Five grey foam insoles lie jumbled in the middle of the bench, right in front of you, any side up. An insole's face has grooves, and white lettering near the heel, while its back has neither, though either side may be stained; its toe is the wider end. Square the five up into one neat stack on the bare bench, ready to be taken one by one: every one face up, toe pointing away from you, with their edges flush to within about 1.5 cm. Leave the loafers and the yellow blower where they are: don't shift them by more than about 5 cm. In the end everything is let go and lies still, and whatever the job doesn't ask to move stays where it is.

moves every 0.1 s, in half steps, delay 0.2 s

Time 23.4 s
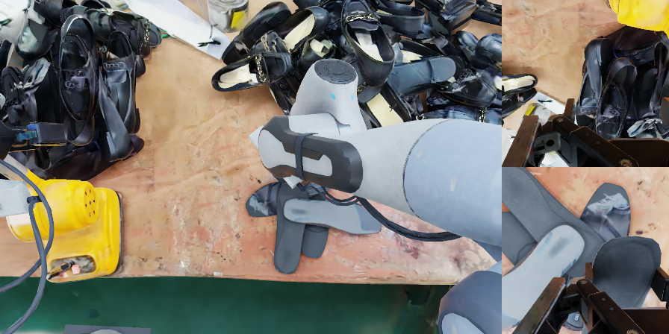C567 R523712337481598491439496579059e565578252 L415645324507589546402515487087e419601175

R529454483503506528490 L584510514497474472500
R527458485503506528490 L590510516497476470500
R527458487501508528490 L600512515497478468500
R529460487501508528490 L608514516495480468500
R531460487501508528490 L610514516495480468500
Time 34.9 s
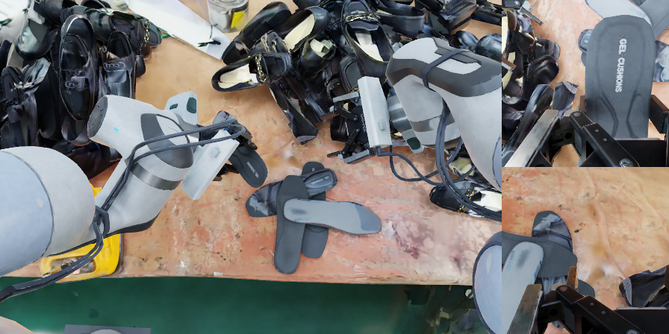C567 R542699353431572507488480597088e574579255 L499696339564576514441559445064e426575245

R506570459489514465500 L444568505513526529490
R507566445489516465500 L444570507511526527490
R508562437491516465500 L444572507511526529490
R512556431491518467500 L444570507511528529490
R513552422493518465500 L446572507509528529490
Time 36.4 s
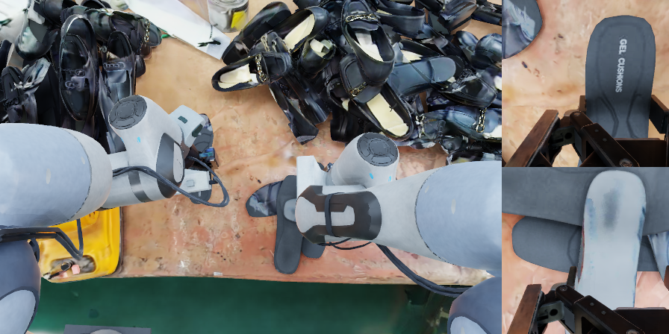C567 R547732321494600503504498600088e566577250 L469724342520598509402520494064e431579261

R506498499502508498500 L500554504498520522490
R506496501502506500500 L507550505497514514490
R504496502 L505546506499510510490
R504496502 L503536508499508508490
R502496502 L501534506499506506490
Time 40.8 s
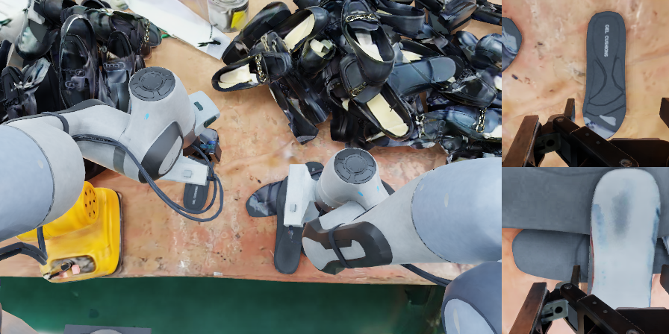C567 R546736319501600506512494599082e566578253 L467711344503600508401502514087e426576252

R497506506500502500460 L500502496
R498502504500502500460
R500498502500500500460
R502496500500500500475
R502496498500500500476
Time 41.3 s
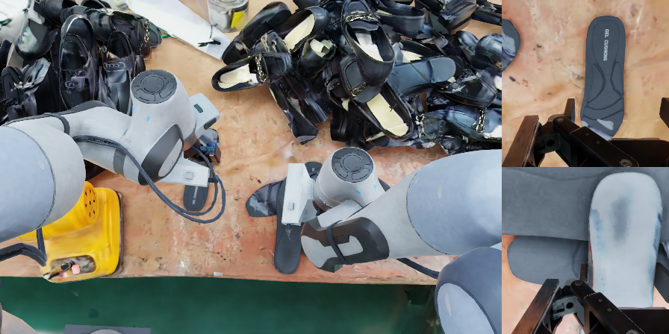C567 R545737320500600506513494599067e566579256 L466711343502600507401501511087e426576252

R502496498500500500476
R502496498500500500477
R502496498
R502496498
R502496498
R502496498
R502480498
R502462498
R502462496
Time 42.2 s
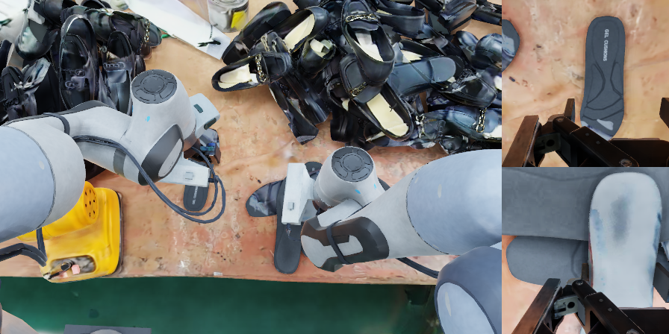C567 R545737320500600506513494599066e566579256 L466711343502600507401501511087e426576252

R501454494
R503454492
R505456489
R505462487
R505466486
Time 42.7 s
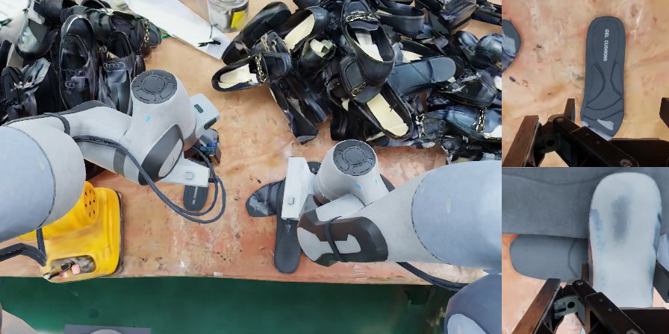C567 R545732321500600506513494599066e566578250 L466711343502600507401501511087e426576252

R503470484
R503472484
R501474484
R501476486
R501482486
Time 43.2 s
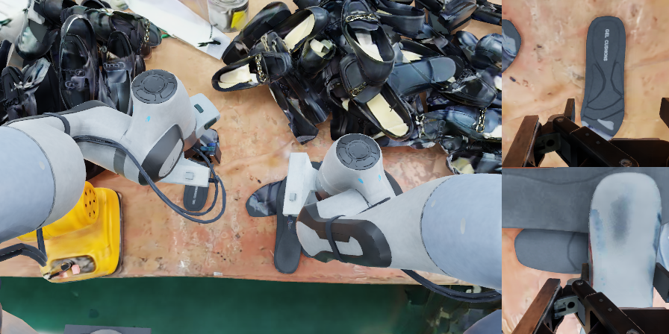C567 R545727322501600506514494599066e566576245 L466711343502600507401501511087e426576252

R499488484
R499492484
R499494484
R499494488
R499494492
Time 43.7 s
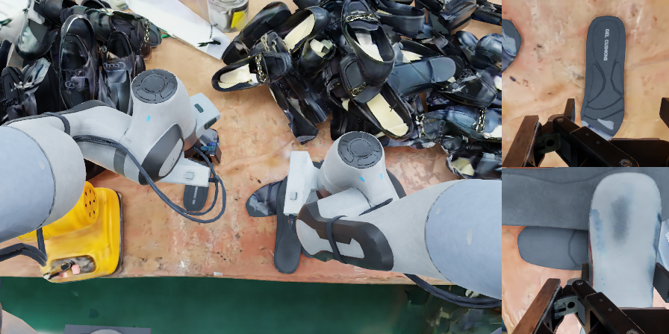C567 R545725321501600506513494599066e567576242 L466711343502600507401501511087e426576252

R500496496
hold
hold
hold
hold
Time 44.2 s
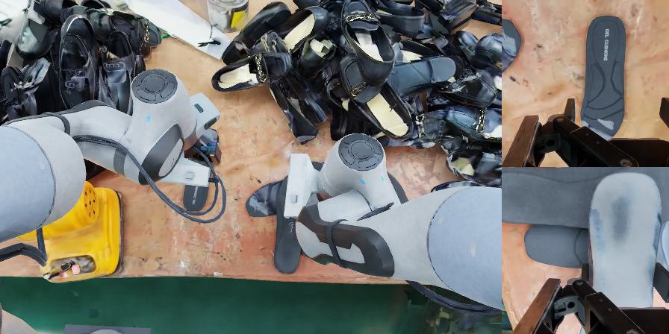C567 R545724320500600506513494599066e567575240 L466711343502600507401501511087e426576252

hold
R495478513501492514490 L509488505499494486500
R492456523502482526490 L519476510499488472500
R488436543505476536490 L538464521498484462500
R488422561507474537490 L549458532500484458500
R487432559507480530490 L541466532501488466500
R482438568507482528490 L550470538501488468500
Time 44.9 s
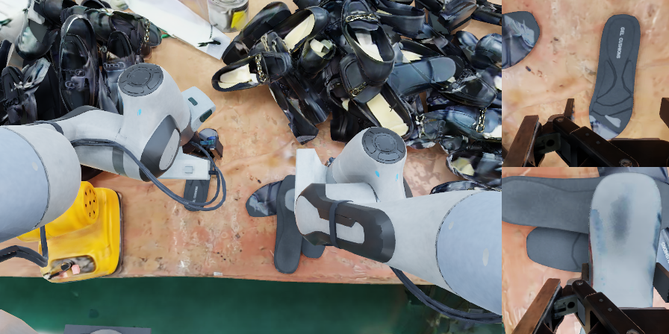C567 R544720322487599506505495600066e568575237 L470708344513599506401513504087e426576251

R481444574505482528490 L558472541499488468500
R481454574504484526490 L560474539499490470500
R485452582506484526490 L572474542497490468500
R488456589507484528490 L582476543495490468500
R490466585506484526490 L580482543495490470500
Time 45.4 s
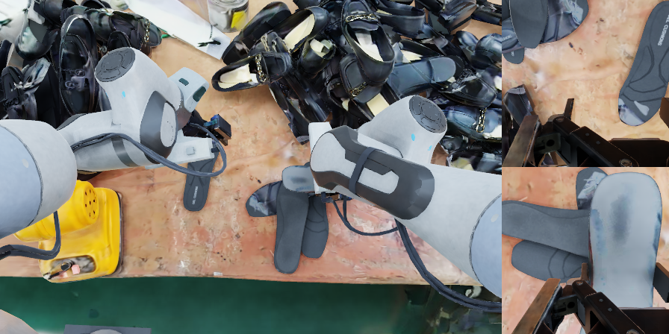C567 R539707331466594507494490599066e571574234 L479700349532594508406533495087e425576251

R494470587506484526490 L584482542495490468500
R496472589508484525490 L588482542493490469500
R500478582506486522490 L582486539495490470500
R503476578508486523490 L584482534493490469500
R505474574508486525490 L587480532493488467500
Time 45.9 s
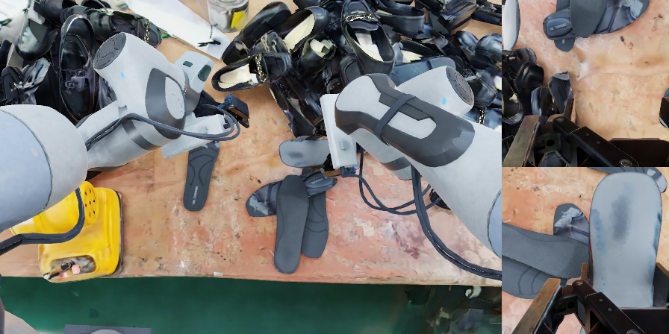C567 R534695342447584508485481597066e572575238 L493692354550586507415551486087e427577253

R510482563508488523490 L575486527493490470500
R517480557510486525490 L578482521493490469500
R519476550513486529490 L584476514491488465500
R523472536515484535490 L584470500488488459500
R526470524517486537490 L584468492488486457500
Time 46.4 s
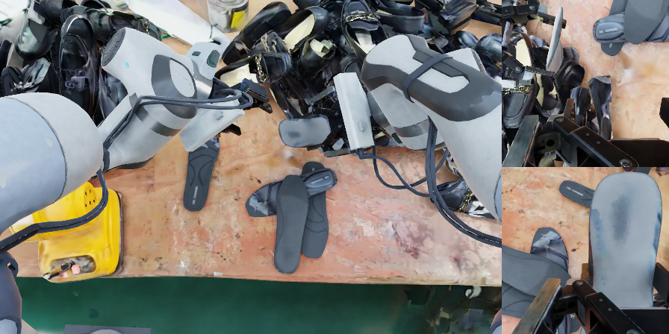C567 R530686350431572507479470593066e572576244 L507684355566575506428566476087e430577255

R533474505518486539490 L572470479486486457500
R535478491520488538490 L563470468486486457500
R536482473520488538490 L550470453484488457500
R534488459519490536490 L537472440484488457500
R533496445519492536490 L523472428484488457500
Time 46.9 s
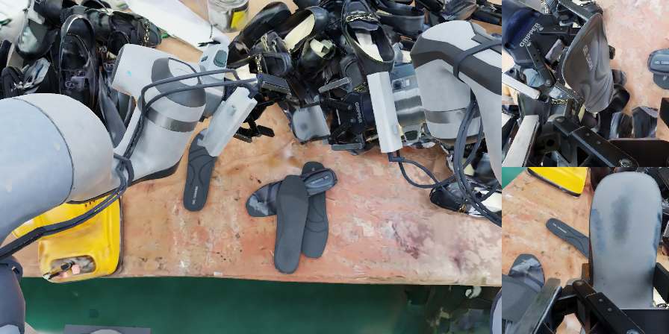C567 R530674349412548506479450584066e574576246 L523674351584554504451579464087e430577255

R530500437520494538490 L515472418482488455500
R526504439519496536490 L506476417482488457500
R523510446517498535490 L501482426485488463500
R520516460510500525490 L495490442487490471500
R514524475508500523490 L496496454490490475500
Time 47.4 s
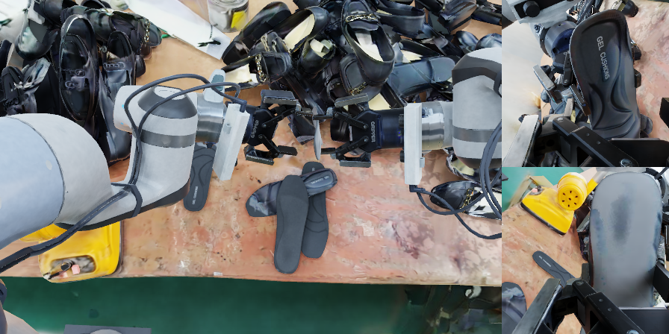C567 R532667338402521505489431572066e577576246 L530666337596527501476584451087e428576251

R511528487506500520490 L497498466490490477500
R509530493506500518490 L498504474492490479500
R510536497501502516490 L496508480492490483500
R514536501499502510490 L493512489497490488500
R518538502494502505490 L497512494495490486500
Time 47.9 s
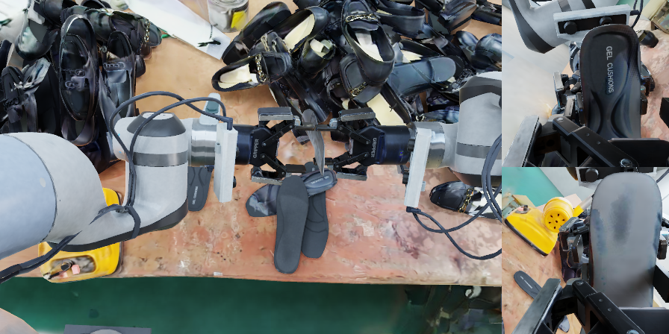C567 R530664332400503504500422563066e578577249 L532662328599511499491582443087e426576249

R520536504492502499490 L500512498495490484500
R521534506492504497490 L504514500492490481500
R521532508492504497490 L506522501492490481500
R521532506490504497490 L505530510493490487500
R519530506492502497490 L501536516497490494500
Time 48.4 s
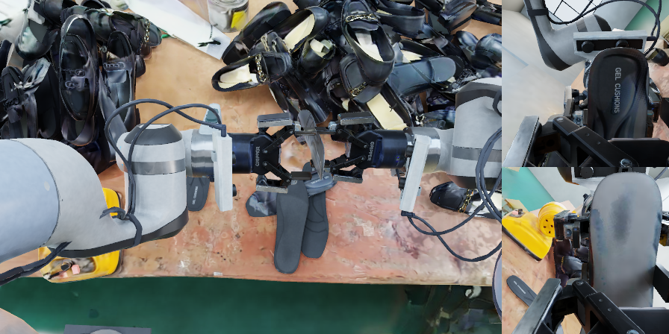C567 R530665331400498503503421561066e578578252 L533659324600499498500579438087e427576249

R514526505492500497490 L498536520500490498500
R506518503494498497490 L496530522502490500500
R502508502 L496528522502488502500
L496528524502488502500
R498496500 L496530520500490502500
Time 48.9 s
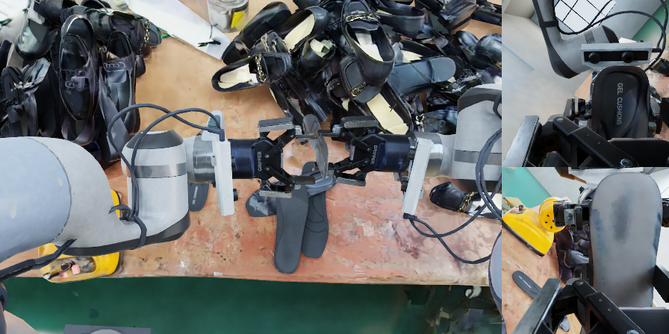C567 R532669332400499506505423564066e578579255 L534659322600494498503577436087e428576252

R498496496 L497526512500494504500
R497498494 L499518506
R495498492 L502506500
R495498494 L504498498
R495498494 L504494498
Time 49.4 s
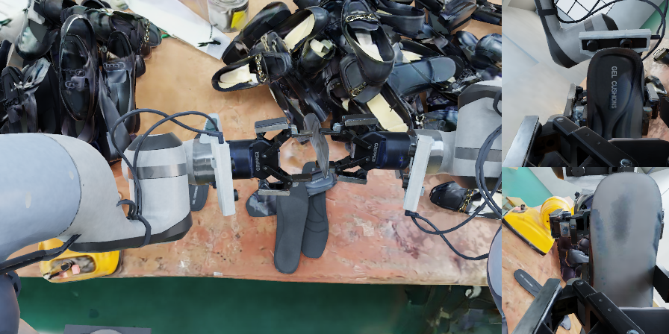C567 R533669333400500505503424564066e578579255 L533664325600495503506577437087e430577254

R496496496 L502492498
R498496496 L500492500
R498496498 L498492500
R500496498 L498492500
R500496498 L498492500
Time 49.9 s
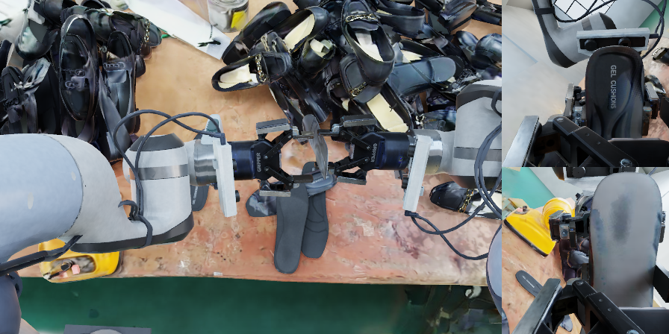C567 R532670332400500504502424565066e578579255 L534664325600495503505577437087e430577254

R500496498 L498494498
L500496498
hold
hold
L500502496
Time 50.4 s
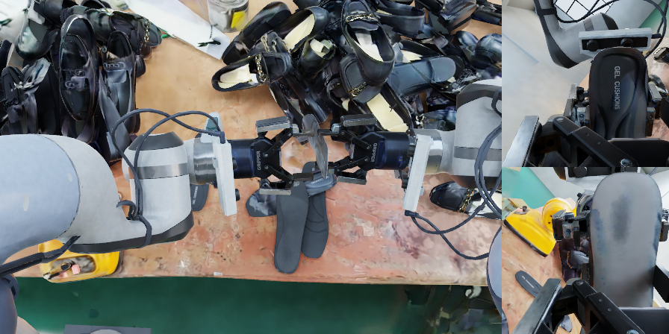C567 R532669332400500504502424565066e578579255 L534663326600495503506578438087e429577253

L500502496
L500502496
L500502496
hold
hold
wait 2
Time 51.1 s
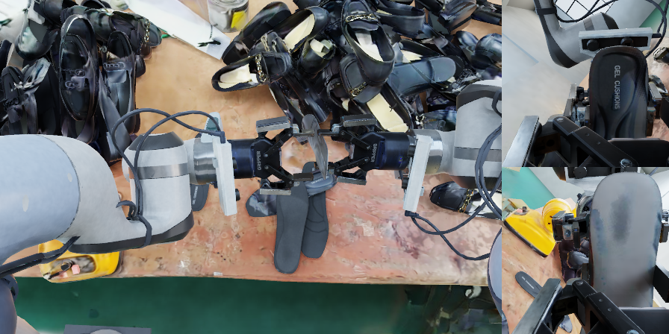C567 R532669332400500504503424565066e578579255 L534663325600495503506578437087e429577253

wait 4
L508500497498496504500
L518500494495490507500
L524498494495490507500
L526492496496492502500
L520492498
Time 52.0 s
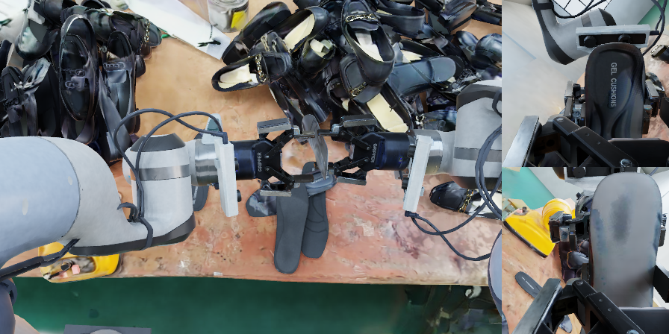C567 R532669332400500504503424565066e578579255 L535664325600498504504577436087e429577252

L513494505
L507498507
L507498509
L507498507
L507498507
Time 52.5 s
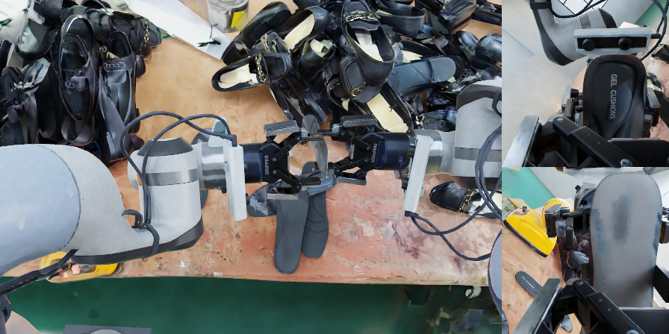C567 R532669332400500504503424565066e578579255 L537663324600499506504576435087e429576251

L507498507
L505498506
L505500506500498500460
L502500504502498500460
L502500504502500500460
L502500504502500500470
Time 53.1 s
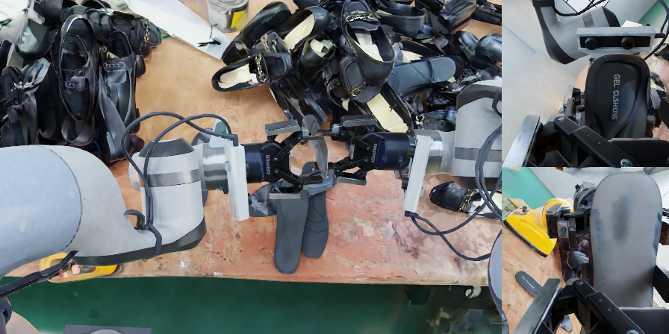C567 R532669332400500504503424565066e578579255 L538663324600499507506576435078e429576250

L502500502502500500478
L502500502502500500478
L502500502502500500478
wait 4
R500500500500500500522
R500500500500500500522
